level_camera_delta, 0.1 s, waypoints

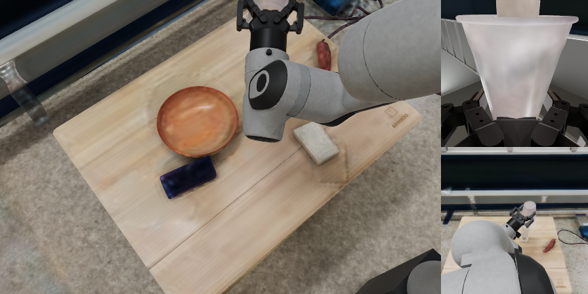R 99 578 680, 8 -26 96, -100 0 9, 73. Camera 890, -1 89 46, 100 2 0

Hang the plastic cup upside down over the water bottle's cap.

R499505499500500501460
